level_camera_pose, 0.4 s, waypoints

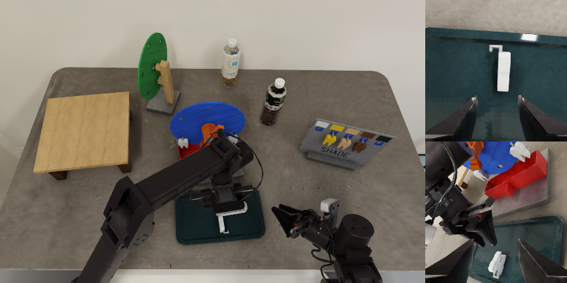R 182 719 210, -72 30 63, 61 71 35, 41. L 39 803 236, 6 95 -31, -99 1 -16, 38. Camera 873, 1 87 50, 100 -1 0
R546680302428530563561571535041 L510701309506595469401501484038

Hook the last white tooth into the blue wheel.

R546680303428530563561571535042 L509701308504595468401498484038
